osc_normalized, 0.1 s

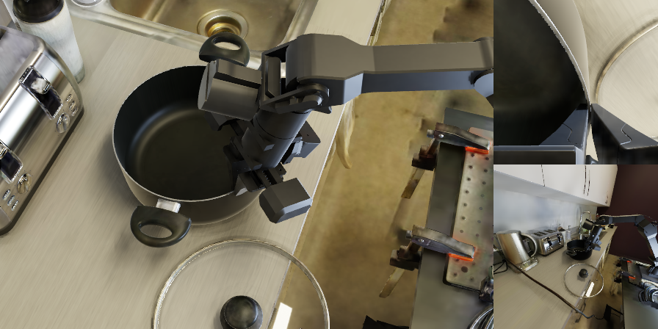R 478 185 110, 27 25 -93, -77 64 -5, 1. Camera 334 542 830, 17 -47 -86, -94 -34 0

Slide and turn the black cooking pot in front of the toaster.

[0.004, -0.004, 0.004, 0.001, -0.003, 0.009, 0.22]
